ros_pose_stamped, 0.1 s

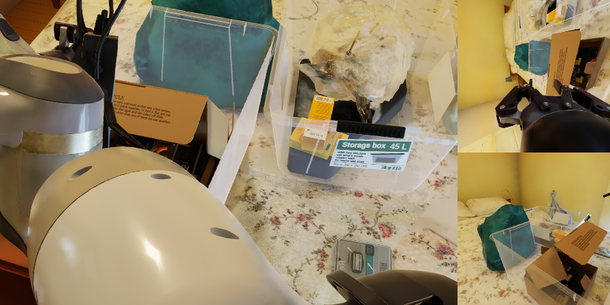R 276 405 448, 85 10 -51, -51 -6 -86, 60. Camera -208 9 936, 62 23 -75, 36 -93 0
pose: {position: {x: 0.2757, y: 0.4051, z: 0.4479}, orientation: {x: -0.649, y: 0.578, z: -0.327, w: 0.372}}
gripper: {position: 0.0603}

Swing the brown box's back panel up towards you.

pose: {position: {x: 0.2766, y: 0.3980, z: 0.4509}, orientation: {x: -0.647, y: 0.579, z: -0.335, w: 0.367}}
gripper: {position: 0.0599}
